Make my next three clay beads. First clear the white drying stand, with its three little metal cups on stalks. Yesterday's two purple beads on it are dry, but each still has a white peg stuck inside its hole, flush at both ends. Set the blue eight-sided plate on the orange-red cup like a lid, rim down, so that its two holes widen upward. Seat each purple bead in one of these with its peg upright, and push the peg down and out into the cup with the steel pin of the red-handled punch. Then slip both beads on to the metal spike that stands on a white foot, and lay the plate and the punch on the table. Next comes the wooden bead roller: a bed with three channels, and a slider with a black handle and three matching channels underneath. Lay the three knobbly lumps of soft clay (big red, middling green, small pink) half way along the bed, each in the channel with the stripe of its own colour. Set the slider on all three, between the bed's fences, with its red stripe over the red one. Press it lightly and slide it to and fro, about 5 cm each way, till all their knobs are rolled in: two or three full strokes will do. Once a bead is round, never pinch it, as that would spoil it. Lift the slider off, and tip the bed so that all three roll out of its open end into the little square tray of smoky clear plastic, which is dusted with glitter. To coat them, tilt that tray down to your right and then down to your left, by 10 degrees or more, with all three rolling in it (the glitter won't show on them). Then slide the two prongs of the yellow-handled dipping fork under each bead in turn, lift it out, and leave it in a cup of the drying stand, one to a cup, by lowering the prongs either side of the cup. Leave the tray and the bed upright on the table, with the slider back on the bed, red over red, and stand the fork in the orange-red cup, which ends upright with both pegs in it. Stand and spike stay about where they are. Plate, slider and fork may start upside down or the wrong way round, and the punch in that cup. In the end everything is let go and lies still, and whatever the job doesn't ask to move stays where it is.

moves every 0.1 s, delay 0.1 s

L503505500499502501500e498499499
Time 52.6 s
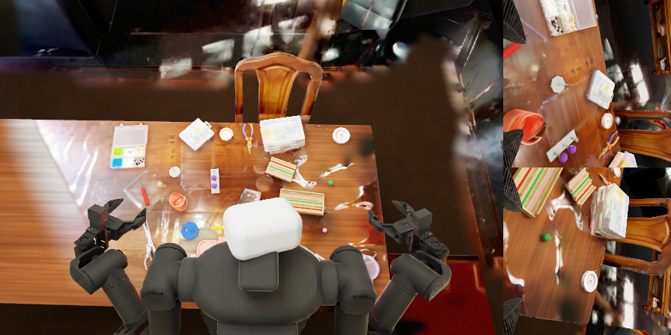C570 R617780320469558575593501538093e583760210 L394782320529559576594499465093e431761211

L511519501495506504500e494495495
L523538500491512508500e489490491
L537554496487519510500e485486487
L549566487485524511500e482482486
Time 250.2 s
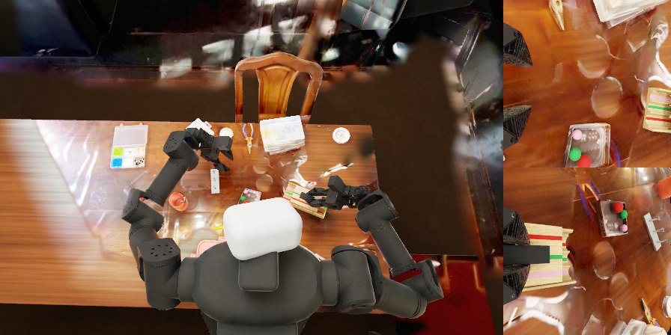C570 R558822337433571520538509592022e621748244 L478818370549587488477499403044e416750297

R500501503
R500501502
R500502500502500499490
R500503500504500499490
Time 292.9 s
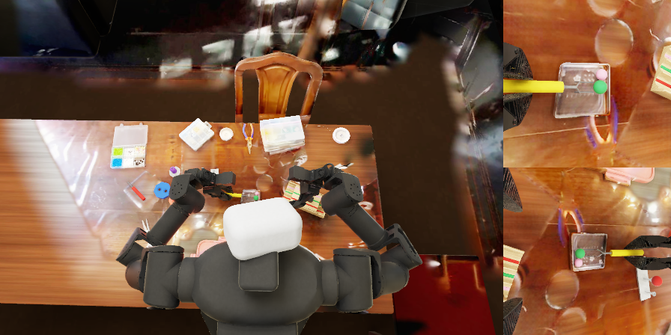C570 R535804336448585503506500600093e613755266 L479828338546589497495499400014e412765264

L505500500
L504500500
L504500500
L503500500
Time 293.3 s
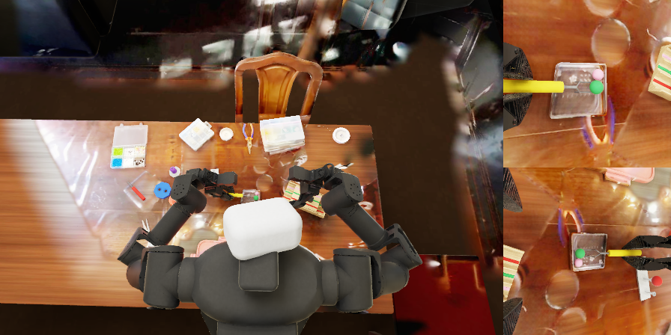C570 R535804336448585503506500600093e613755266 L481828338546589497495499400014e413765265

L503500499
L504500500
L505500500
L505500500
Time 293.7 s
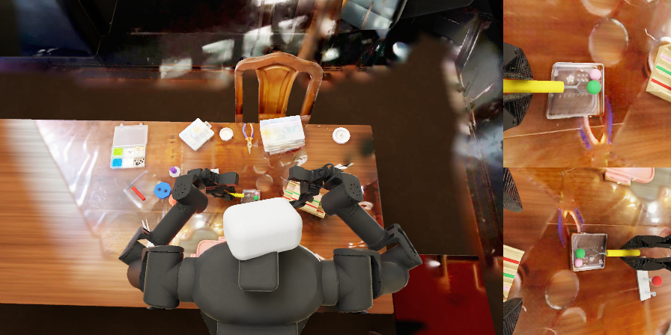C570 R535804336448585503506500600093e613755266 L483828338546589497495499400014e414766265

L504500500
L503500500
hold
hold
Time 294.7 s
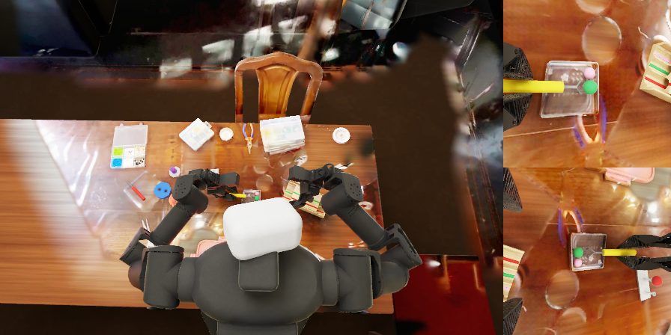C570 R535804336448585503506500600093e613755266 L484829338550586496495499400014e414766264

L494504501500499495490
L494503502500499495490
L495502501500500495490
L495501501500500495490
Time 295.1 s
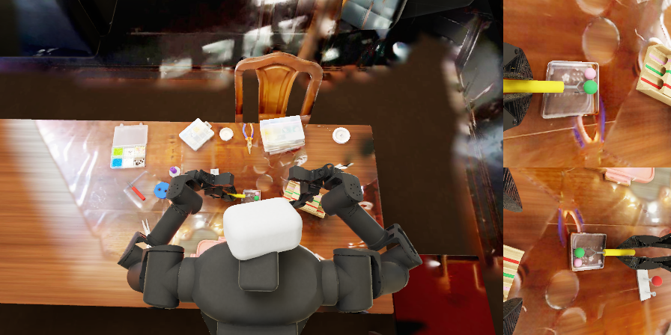C570 R535804336448585503506500600093e613755266 L483830338556583496494499400014e413766262

L495498501500499496490
L495496501500499497490
L496491501500499496490
L496488501500499496490
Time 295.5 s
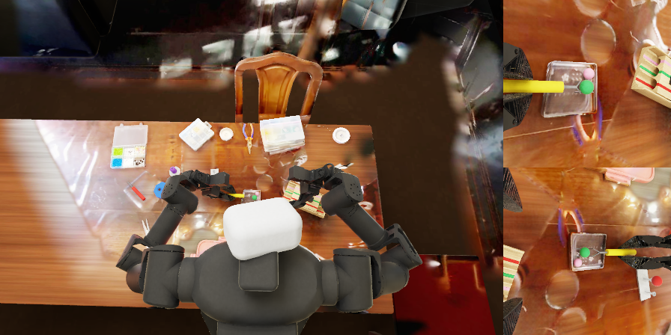C570 R535804336448585503506500600093e613755266 L483828338562579496495498400014e412765261

L496492501
L497497501
hold
hold
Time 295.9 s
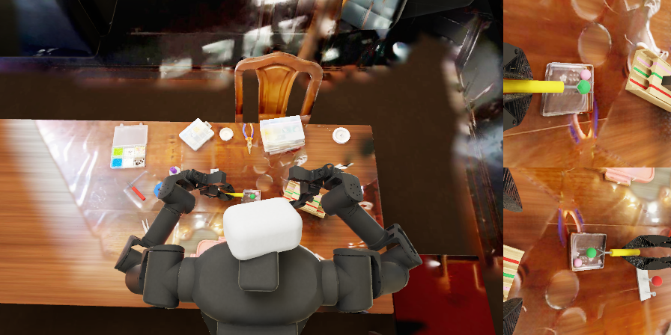C570 R535804336448585503506500600093e613755266 L482826338563578496495499400014e412765260

hold
hold
hold
hold
L471488519500498502490e492493511
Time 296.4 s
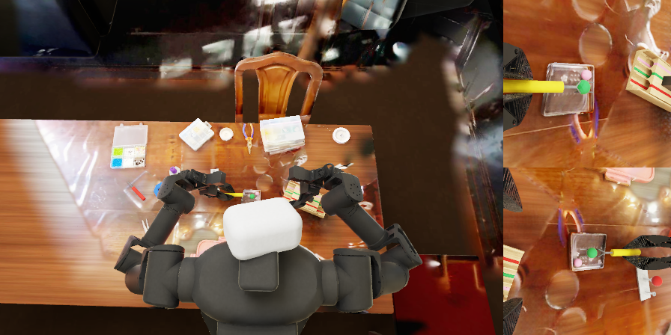C570 R535804336448585503506500600093e613755266 L481826338563578496495499400014e410764262

L408452557499492503490e474477532
L418456555501492503490e478479528
L402429563504489501490e474471531
L419428540501492497490e478472526
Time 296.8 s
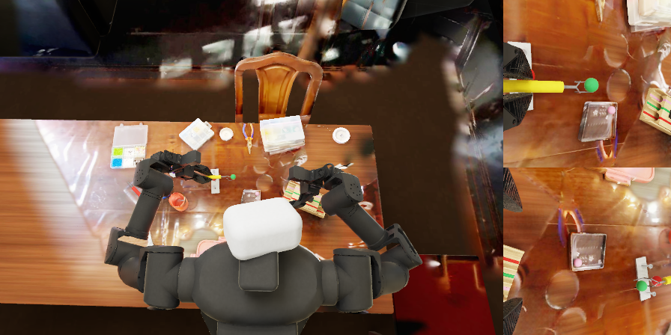C570 R535804336448585503506500600093e613755266 L456812354562579499502497400014e404758269

L437446538505491500490e483479517
L486485510
L502501499
L502500500
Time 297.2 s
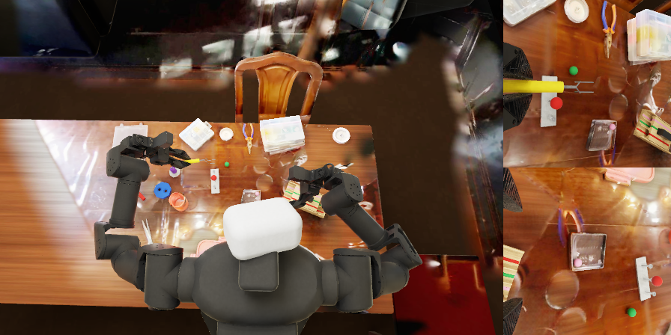C570 R535804336448585503506500600093e613755266 L438796364563578505510499400014e399752274

L502500500
L502500500
L502500500
L502500500
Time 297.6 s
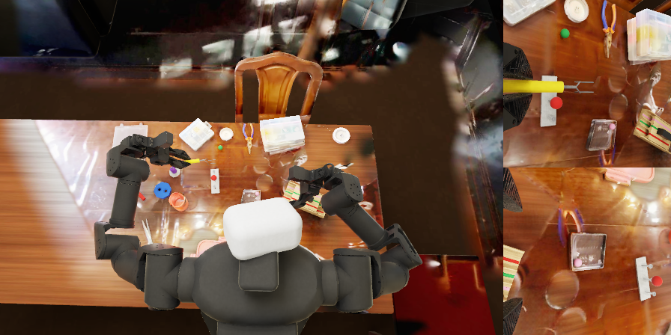C570 R535804336448585503506500600093e613755266 L438796364563578505510499400014e399752274

L502500500
hold
hold
L500507502e502501501
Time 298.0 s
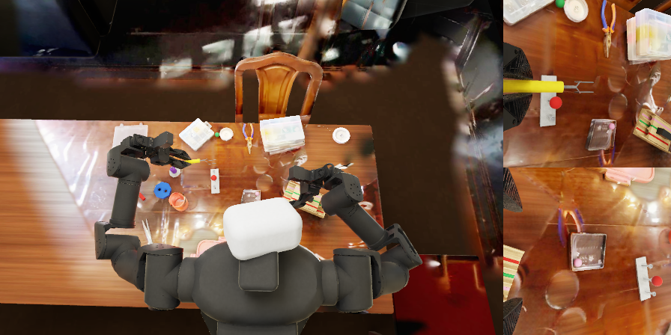C570 R535804336448585503506500600093e613755266 L438796364563578505510499400014e400752275

L499526503e506505502
L498547503e510508502
L499559499e512510502
L501557495e512509502
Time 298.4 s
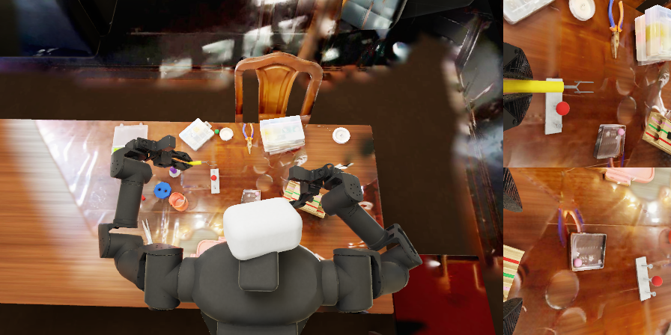C570 R535804336448585503506500600093e613755266 L438811366563578506509500400014e402754275

L502540494e509507501
L501518496e504503500
L499505499
hold
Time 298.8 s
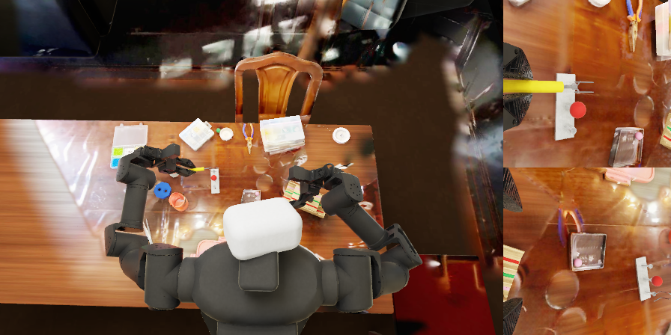C570 R535804336448585503506500600093e613755266 L438821364563578505509499400014e405756276

hold
hold
hold
hold
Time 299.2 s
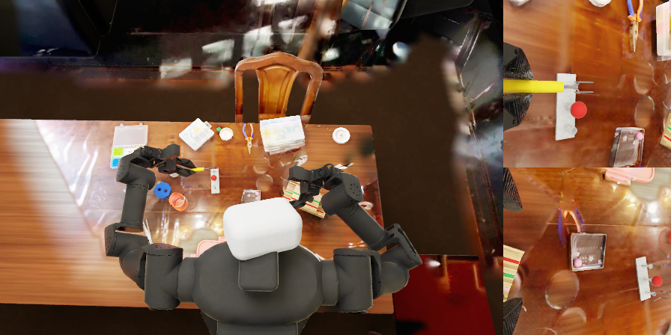C570 R535804336448585503506500600093e613755266 L438821364563578505509499400014e405756276

hold
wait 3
L501499502500499500490e500500500
L505496510502497498490e500499502
L510491521503493496490e501499504
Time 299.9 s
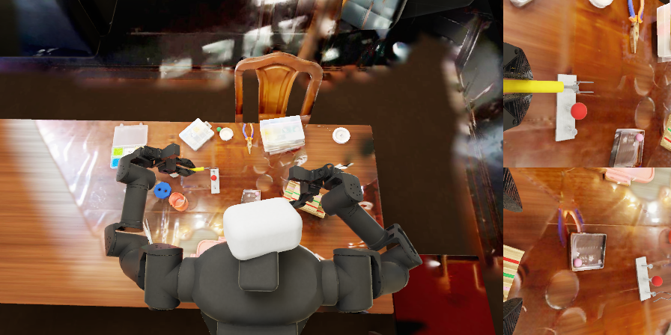C570 R535804336448585503506500600093e613755266 L439821366564577507511500401014e405756276

L512487530504490494490e501498507
L515483537505487493490e502497509
L516482542505485493490e502496511
L516481545504483492490e502496513
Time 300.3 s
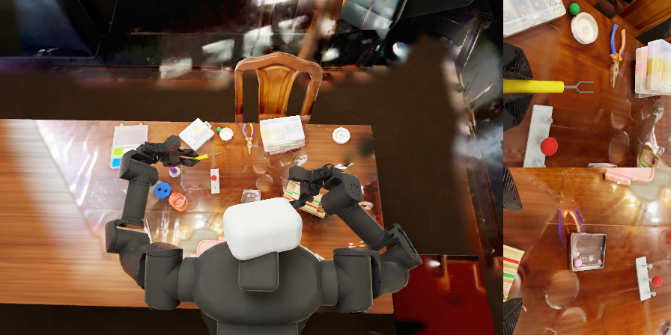C570 R535804336448585503506500600093e613755266 L445814381568569525531504405014e406755279

L514481546503481492490e503495515
L512484545501480493490e503494515
L511487541499480494490e503493517
L509492536497480495490e503492517
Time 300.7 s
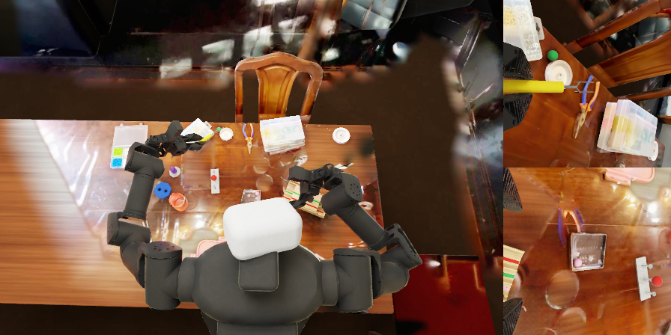C570 R535804336448585503506500600093e613755266 L449808400564562546558501419014e407753285

L506497529495481497490e504492517
L505503521493483500490e504491516
L505507513491484502490e503491516
L505510504490486503490e503491515
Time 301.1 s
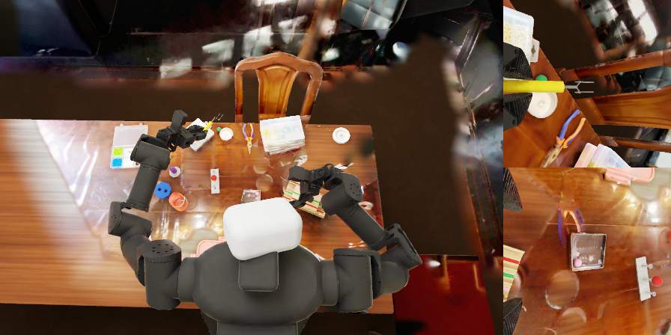C570 R535804336448585503506500600093e613755266 L449810409550566556579493439014e408749291

L504512496489488505490e503491514
L502513490489490507490e503491513
L502512486489493508490e503491512
L501510483490495508490e502491511
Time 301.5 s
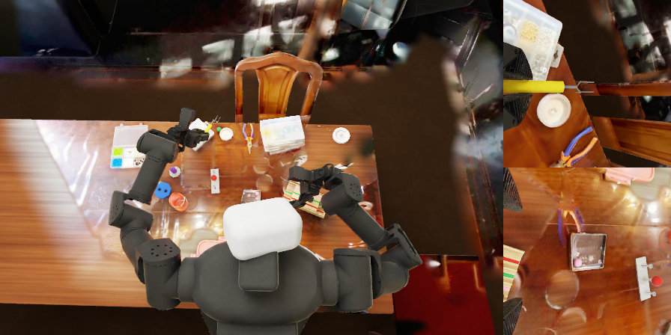C570 R535804336448585503506500600093e613755266 L449815406535577553588492453014e409746296

L501508482491497508490e502492509
L499506482492498508490e502493508
L498504485494499507490e502495506
L500502489496500505490e501496505
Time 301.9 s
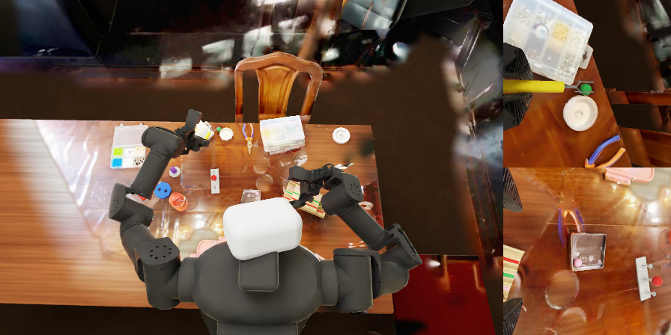C570 R535804336448585503506500600093e613755266 L447818398522588543591498459013e410743299

L501501493497501503490e501498503
L501500497e501499502
L502499500
L503500500
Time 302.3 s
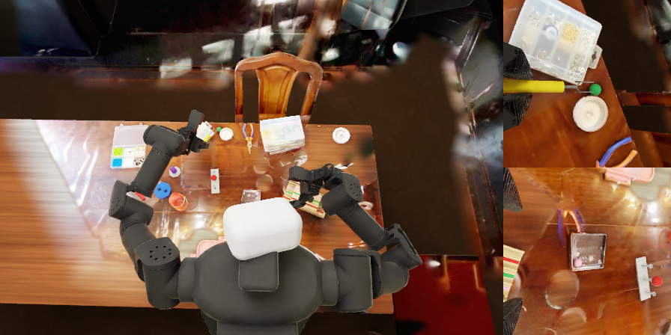C570 R535804336448585503506500600093e613755266 L447819397519589541591500458014e410742300

L503500500
L502501499
L502501499
L502501499
L502501499
L502501499
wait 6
L501502495501498499490
L503504490501496499490
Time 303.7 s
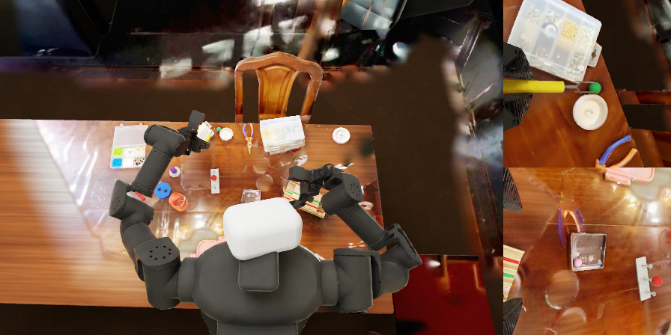C570 R535804336448585503506500600093e613755266 L448819396520589542591499459014e410743299

L502506488501496499490
L502504491502496499490
L502503492502497499490
L501503493501497499490
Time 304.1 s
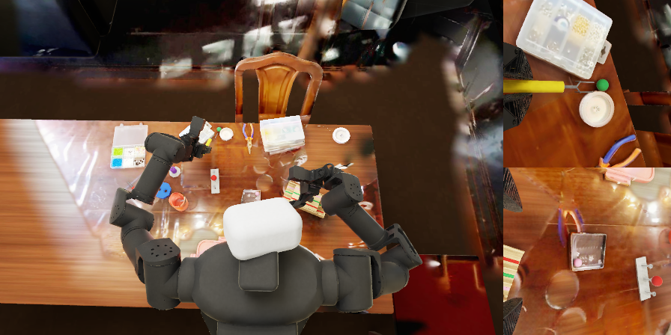C570 R535804336448585503506500600093e613755266 L449821391518588544593499463014e409747295

L499504497
L499505500e496498499
L500506501e497497500
L496507500
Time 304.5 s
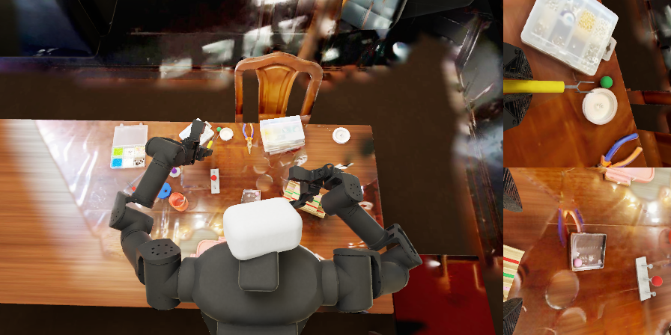C570 R535804336448585503506500600093e613755266 L450824390518588544594498465014e409748293

L497505501
L497505501
L498504500
L498504500
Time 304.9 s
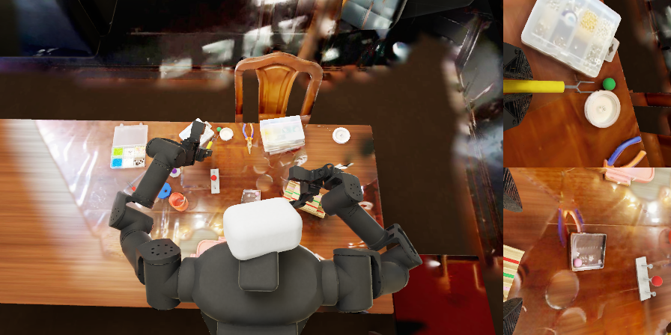C570 R535804336448585503506500600093e613755266 L449825391518588545594499465014e409748293

L499504500
L499505500
L500505500
L499505500
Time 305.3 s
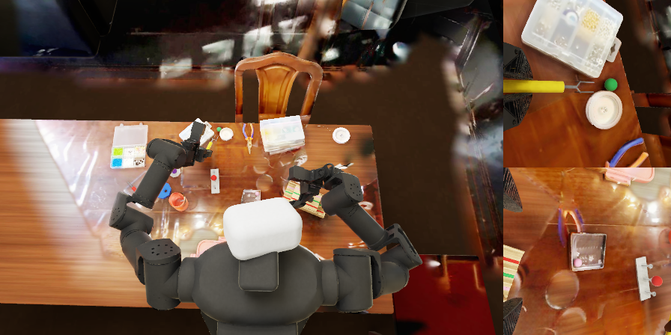C570 R535804336448585503506500600093e613755266 L449827391518588545594499465014e409748293

L499505500
L499504500
L500503500
L500503500
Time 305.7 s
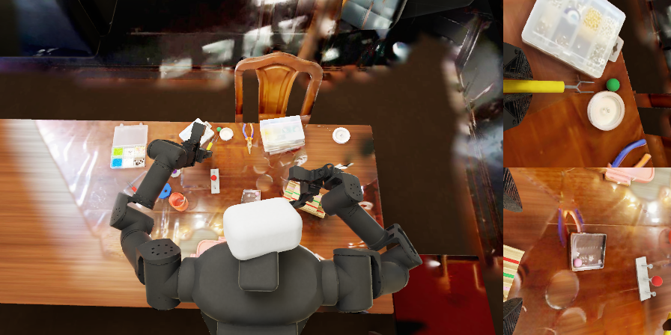C570 R535804336448585503506500600093e613755266 L449828391518588545594499465014e409749293

L499504500
L499505500
L499504500
hold
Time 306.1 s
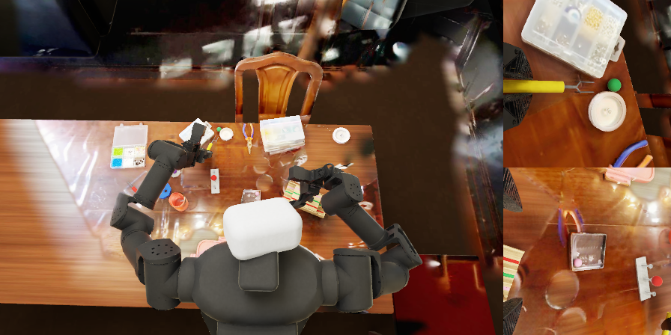C570 R535804336448585503506500600093e613755266 L449829391518588545594499465014e409749293

hold
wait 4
L500500502
L500501504
L500500506
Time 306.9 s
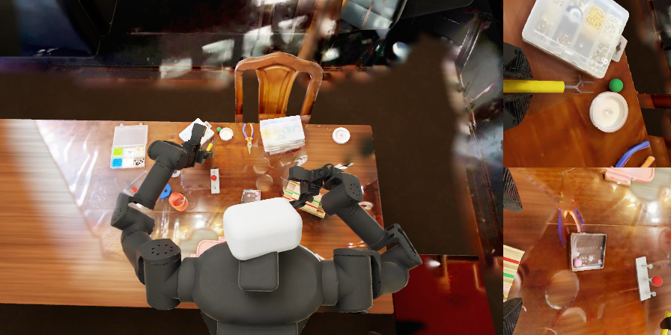C570 R535804336448585503506500600093e613755266 L449830391518588544594499465014e410749293

L500499505
L500499504
L500499504
L500500505
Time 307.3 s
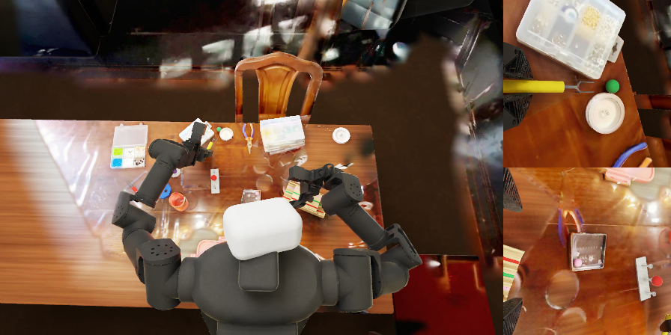C570 R535804336448585503506500600093e613755266 L449830393518588545594499465014e411749294

L500500505
L500500504
L500500503
L501500503
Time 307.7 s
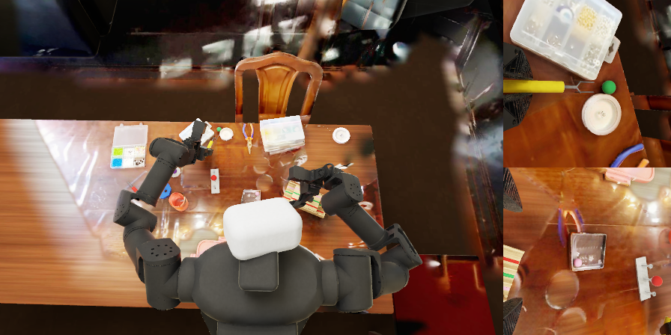C570 R535804336448585503506500600093e613755266 L449830394518588545594499465014e412748296

L501500504
L501500503
L500499503
L500499503
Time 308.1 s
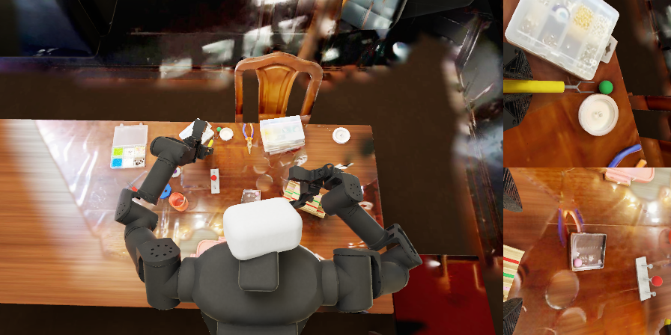C570 R535804336448585503506500600093e613755266 L450830395518588545594499465014e412748297

L501500503
L501500502
hold
hold
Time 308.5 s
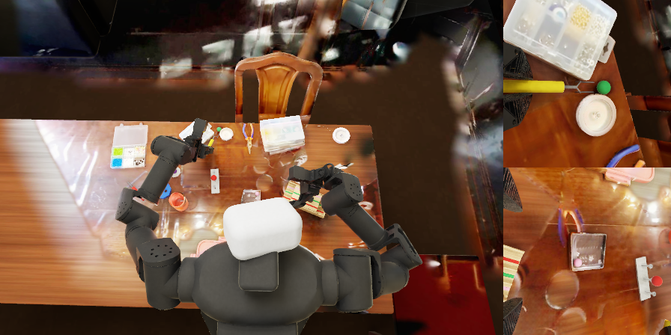C570 R535804336448585503506500600093e613755266 L450830396518588545594499465014e413748297

hold
L500499501
L501499503
L501500503
L501500504
L501499504500501501490
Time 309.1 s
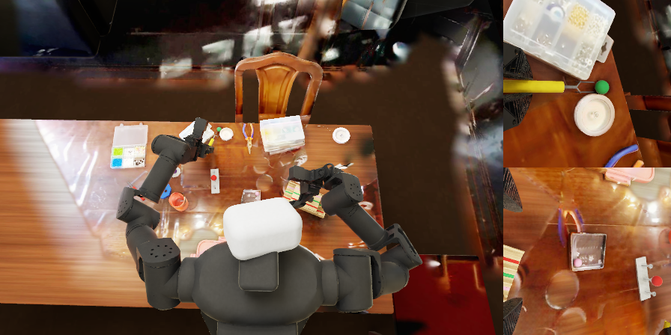C570 R535804336448585503506500600093e613755266 L451830397518588545594499465014e414747298

L501499503
L501499503
L500500504
L501500504
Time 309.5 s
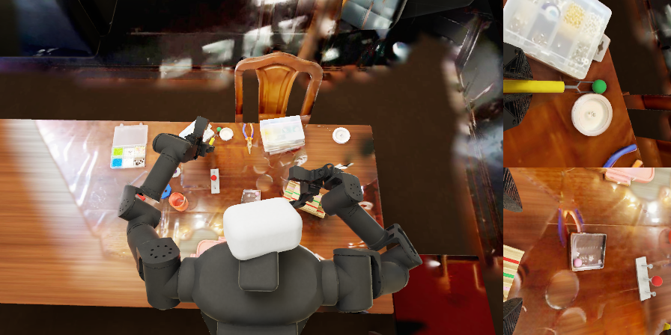C570 R535804336448585503506500600093e613755266 L451830398518588544593500464014e415747300

L501500503
L501499503
L501499503
L500500502
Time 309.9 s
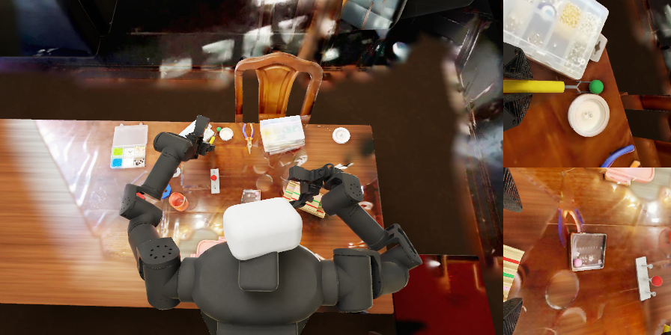C570 R535804336448585503506500600093e613755266 L451830399517588544593500464014e416747300

hold
hold
hold
L500499502
L501499504
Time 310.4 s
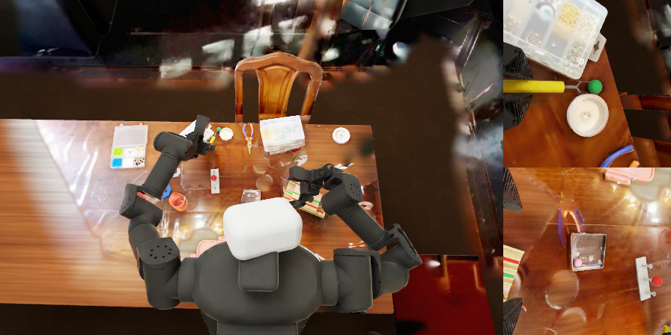C570 R535804336448585503506500600093e613755266 L451830400518588544593500464014e416746301

L501500504
L501500504
L501500504
L501500503
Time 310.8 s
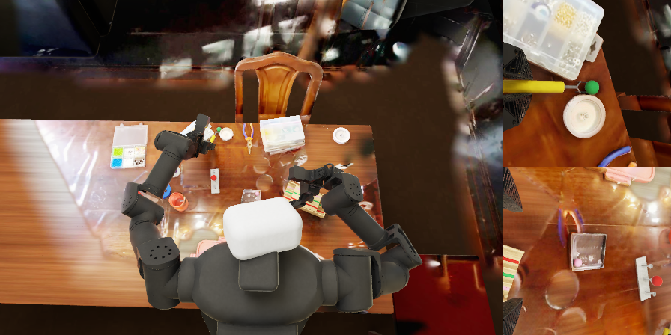C570 R535804336448585503506500600093e613755266 L452830401517588544593500464014e417746302

L502500503
L502500504
L502500504
L501499502
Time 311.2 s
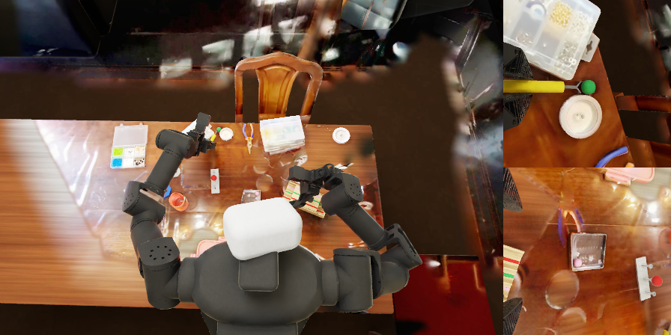C570 R535804336448585503506500600093e613755266 L452830403517588544593500464014e418745303

hold
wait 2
L500501500502500499490
L499503499504500498490
L497505498505499498490
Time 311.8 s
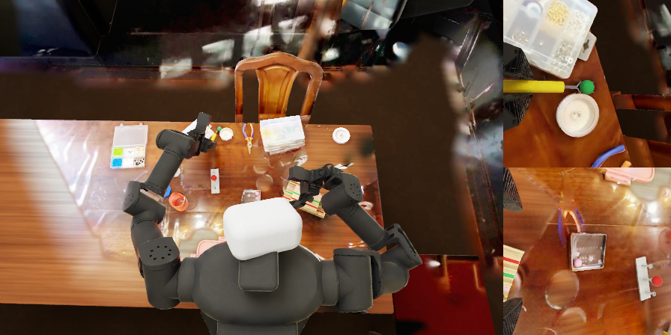C570 R535804336448585503506500600093e613755266 L453831403519586547593499464014e418746302

L497505498505499498490
L499503498506500497490
L498503498506500498490
L497502498505500498490
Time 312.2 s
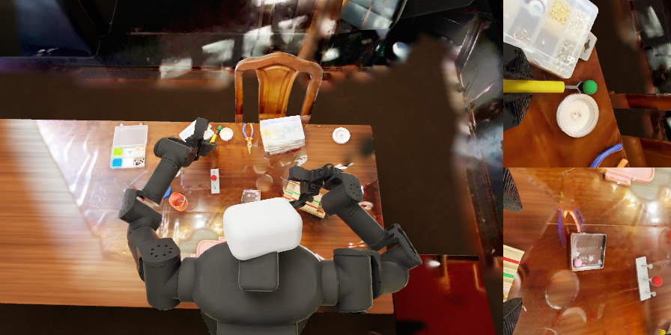C570 R535804336448585503506500600093e613755266 L452832402521582553593499464014e414749296

L498499499505500498490
L496495500504499499490
L497493500504499499490
L499488501503500498490
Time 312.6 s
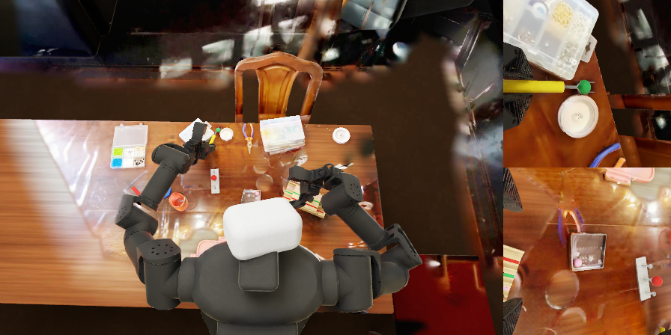C570 R535804336448585503506500600093e613755266 L452831402523578558593499464014e411751292

L498487500503500499490
L497485501503500499490
L498486500
L497489499502501500490
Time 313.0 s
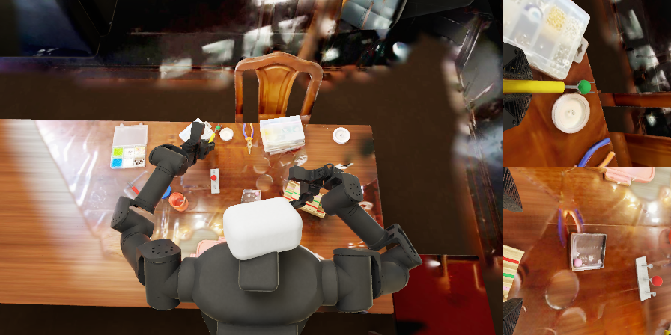C570 R535804336448585503506500600093e613755266 L452826402525576560593499463014e408750290

L497491498501502500490
L495495494500505500490
L493495492500507500490
L491495491501508501490
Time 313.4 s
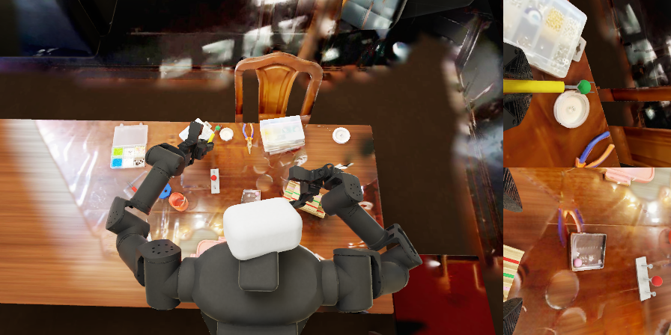C570 R535804336448585503506500600093e613755266 L451824400529576558590498457014e405748289

L491495489501510501490
L494497492500507501490
L493498492500507501490
L495496490500510500490
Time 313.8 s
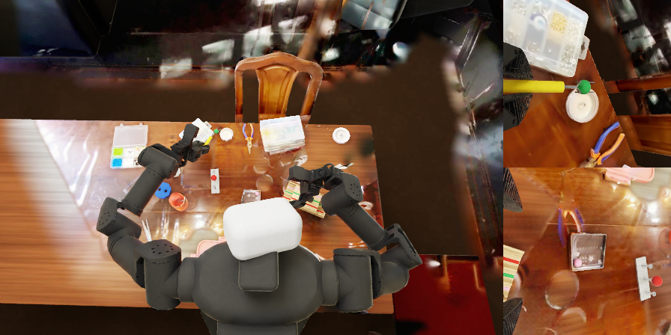C570 R535804336448585503506500600093e613755266 L449822396536576555585499447014e400745287

L490497489500509501490
L491497490500509501490
L493497488500511500490
L492498489501511501490
